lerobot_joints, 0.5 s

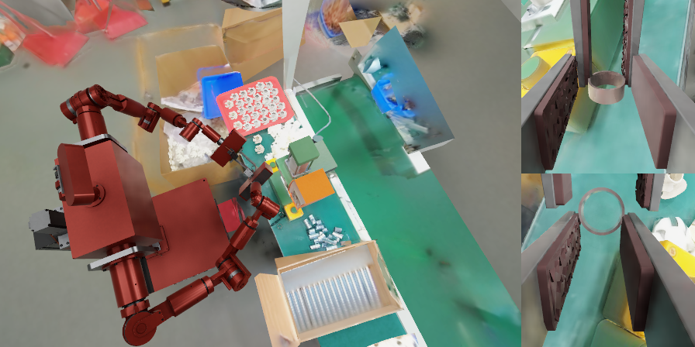R joints 154 -98 -121 -51 50 79 -84, 496 32 71, 20 59 -78, 84 31 45, 19. L joints -104 -77 144 -108 -17 41 27, 483 54 83, 51 -75 -43, -84 -31 -44, 28. Camera 376 -332 1241, 11 28 -95, 93 -37 0
{"right_j1.pos": 153.7, "right_j2.pos": -98.0, "right_j3.pos": -121.2, "right_j4.pos": -51.0, "right_j5.pos": 49.9, "right_j6.pos": 79.4, "right_j7.pos": -83.8, "right_grip.pos": 20, "left_j1.pos": -104.4, "left_j2.pos": -77.3, "left_j3.pos": 143.8, "left_j4.pos": -108.0, "left_j5.pos": -17.0, "left_j6.pos": 41.1, "left_j7.pos": 26.6, "left_grip.pos": 30}

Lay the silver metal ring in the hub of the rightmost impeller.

{"right_j1.pos": 153.7, "right_j2.pos": -98.0, "right_j3.pos": -121.2, "right_j4.pos": -51.0, "right_j5.pos": 49.8, "right_j6.pos": 79.4, "right_j7.pos": -83.7, "right_grip.pos": 18, "left_j1.pos": -104.8, "left_j2.pos": -77.8, "left_j3.pos": 144.0, "left_j4.pos": -106.9, "left_j5.pos": -17.2, "left_j6.pos": 40.7, "left_j7.pos": 26.7, "left_grip.pos": 14}
